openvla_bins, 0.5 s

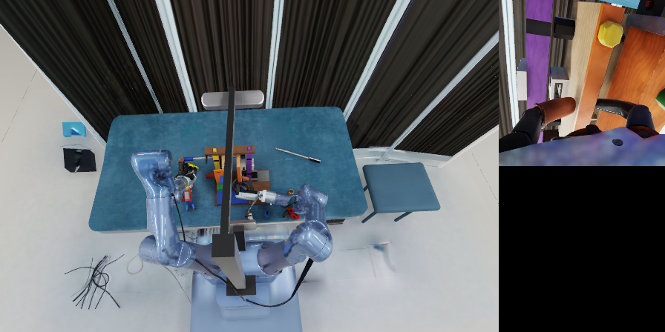R -46 54 1254, -30 -88 38, -94 33 4, 18, tips 4 104 104, -8 121 133, -13 79 74, -29 85 66, -47 88 59. L -304 -36 1196, -22 -96 18, -7 20 98, 18, tips -4 105 106, 14 126 134, 23 76 91, 36 82 75, 55 87 71. Camera 1265, -1 -48 -88

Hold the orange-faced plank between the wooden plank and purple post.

128 128 128 129 128 128 0 128 128 128 128 128 128 128 128 128 128 128 128 128 128 128 129 127 128 128 130 131 0 128 128 128 128 128 128 128 128 128 128 128 128 128 128 128
